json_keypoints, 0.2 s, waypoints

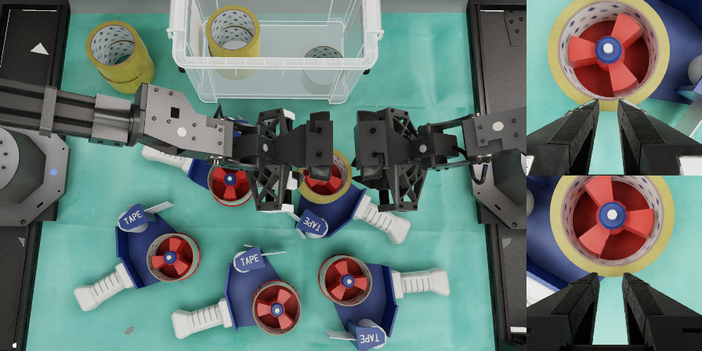R -10 -149 83, -1 49 -87, 100 3 0, 12. L -11 -54 84, -1 -57 -82, -100 2 -1, 12. Camera -133 3 687, 19 1 -98, 1 -100 -1
{"right": {"points": [-9.1, -207.2, 187.4, -26.5, -149.0, 82.6, 5.8, -148.2, 82.7]}, "left": {"points": [-9.7, 14.2, 182.3, -26.7, -53.7, 83.5, 5.6, -54.4, 83.8]}}

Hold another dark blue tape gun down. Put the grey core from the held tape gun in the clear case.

{"right": {"points": [-8.9, -204.4, 191.7, -26.5, -144.7, 87.9, 5.8, -143.6, 88.1]}, "left": {"points": [-10.9, 10.5, 186.6, -27.3, -58.2, 88.2, 4.4, -58.9, 88.5]}}
